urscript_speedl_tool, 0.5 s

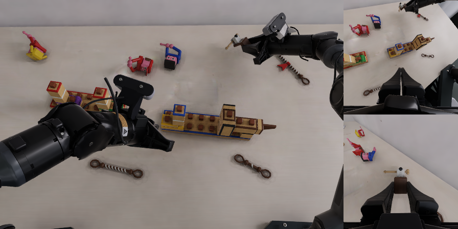R 252 640 597, -68 53 50, 60 2 80, 31. L -40 511 239, 42 82 39, 84 -19 -51, 0. Camera 698, 0 88 47, 100 0 0

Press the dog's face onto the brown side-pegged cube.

speedl(in_tool([0.082, -0.261, -0.045, 0.35, -0.51, -0.26]), a=5) # right
rq_move(255) # right
speedl(in_tool([0.000, 0.000, 0.000, 0.00, 0.00, 0.00]), a=5) # left
rq_move(255) # left
